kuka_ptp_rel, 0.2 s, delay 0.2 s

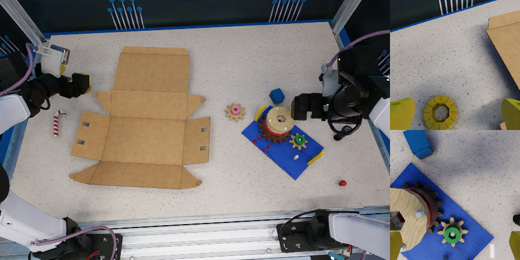R joints -6 77 59 -51 1 3, 297 -329 127, 36 -4 -93, -12 -99 0, 92. L joints 19 104 61 6 29 24, 482 354 116, 80 -28 -53, -37 -93 -6, 74. Camera -1 6 696, 42 -1 -91, -5 -100 -1

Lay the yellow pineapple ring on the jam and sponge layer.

R: PTP_REL {A1 -6.71, A2 3.80, A3 -1.20, A4 3.02, A5 0.35, A6 1.35}
R: GRIP(93.0)
L: PTP_REL {A1 0.79, A2 4.48, A3 4.65, A4 -2.73, A5 1.21, A6 3.36}
L: GRIP(73.3)
